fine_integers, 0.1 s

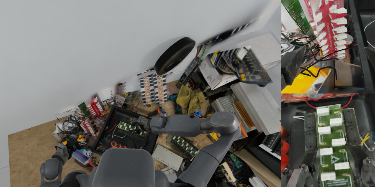R 391 41 117, 14 56 -82, 97 -25 0, 43. L 301 333 188, 78 -21 -59, -27 -96 -2, 88. Camera 0 -32 1351, 48 2 -88, 8 -100 2
39118,4121,11724,-21229,-16501,-6714,4286,30120,33308,18798,26851,-3905,13667,8820

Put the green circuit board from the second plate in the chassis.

39400,4740,8388,-21291,-16427,-6751,0,30120,33308,18798,26851,-3905,13667,8820
